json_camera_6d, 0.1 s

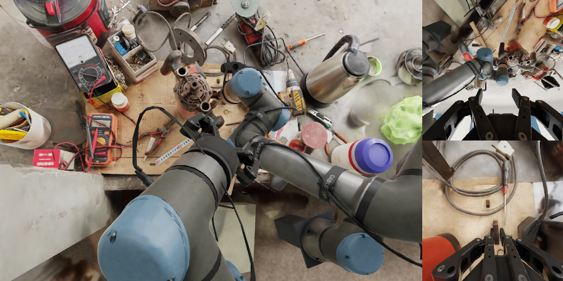R 51 -163 947, -13 -5 99, 99 3 14, 18. L 38 -12 474, 30 -35 89, -76 -65 0, 72. Camera 908, 14 -18 -97
{"right": {"position": [0.051, -0.163, 0.947], "rotation": [0.038, -0.998, -0.045, 0.990, 0.031, 0.136], "gripper": 0.018}, "left": {"position": [0.038, -0.012, 0.474], "rotation": [-0.574, 0.680, 0.456, -0.764, -0.645, 0.002], "gripper": 0.072}}

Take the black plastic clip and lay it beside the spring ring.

{"right": {"position": [0.051, -0.162, 0.949], "rotation": [0.036, -0.998, -0.046, 0.990, 0.030, 0.136], "gripper": 0.000}, "left": {"position": [0.039, -0.012, 0.474], "rotation": [-0.574, 0.680, 0.456, -0.764, -0.646, 0.002], "gripper": 0.072}}
